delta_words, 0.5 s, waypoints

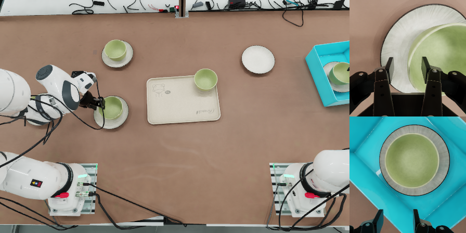R 797 854 497, -11 99 13, 76 17 -62, 45. L -404 971 380, 19 98 0, 98 -19 0, 45. Camera 1038, -2 95 32, 100 2 0

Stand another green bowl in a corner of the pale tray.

R right 69 down 17 away 11 cw 3 tipleft 2 close 1 L right 3 down 4 tipaway 0 open 1
